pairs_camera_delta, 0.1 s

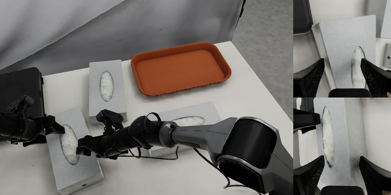R -169 161 705, -75 33 57, 66 29 69, 65. L -297 116 740, 48 31 82, 84 -44 -32, 70. Camera 733, 0 -59 -81

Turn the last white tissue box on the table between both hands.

R: position x=-7 y=+2 z=-1 rotation rx=+0.5 ry=+0.1 rz=-0.3 grip=+1 | L: position x=+9 y=-4 z=+3 rotation rx=+0.0 ry=+0.3 rz=-0.4 grip=+1
